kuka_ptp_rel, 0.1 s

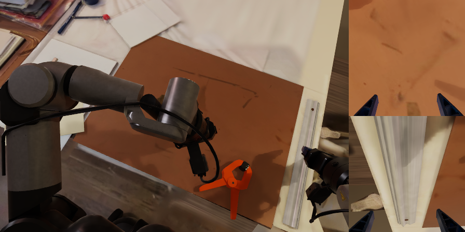R joints -104 -82 94 -94 89 -50 -58, 554 -270 75, 55 11 -83, -16 99 2, 63. L joints -110 62 -79 -110 -79 -70 -29, 394 59 74, 22 -20 -95, -67 68 -30, 57. Camera 165 18 744, 35 20 -92, 54 -84 2

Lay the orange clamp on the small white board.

R: GRIP(63.7)
L: PTP_REL {A1 -1.48, A2 -4.95, A3 0.43, A4 1.72, A5 -0.06, A6 -0.99, A7 5.69}
L: GRIP(57.2)
